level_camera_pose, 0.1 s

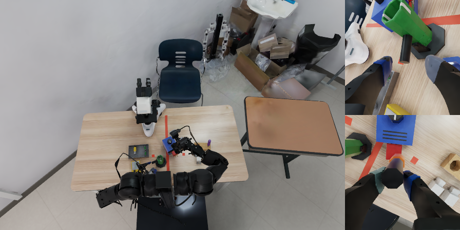R 9 1192 465, -18 94 28, 84 0 54, 21. L -162 1303 378, 58 36 73, 40 65 -64, 41. Camera 1380, -2 86 50, 100 2 0
R502798366482594528584500554021 L460826345558536573540565436041

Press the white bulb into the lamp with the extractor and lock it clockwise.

R509800369484595529588500548000 L459827343555537575548559435067
